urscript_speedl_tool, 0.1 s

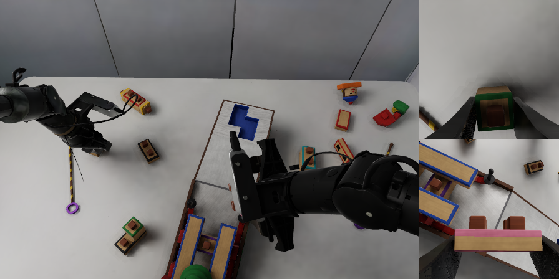R 64 477 227, -48 80 35, -15 -47 87, 63. L -295 636 439, 10 97 24, 92 0 -38, 31. Camera 665, 0 81 58, 100 0 0

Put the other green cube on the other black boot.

speedl(in_tool([0.000, 0.000, 0.000, 0.00, 0.00, 0.00]), a=5) # right
rq_move(120) # right
speedl(in_tool([0.056, 0.068, -0.110, 0.02, -0.17, -0.41]), a=5) # left
rq_move(208) # left
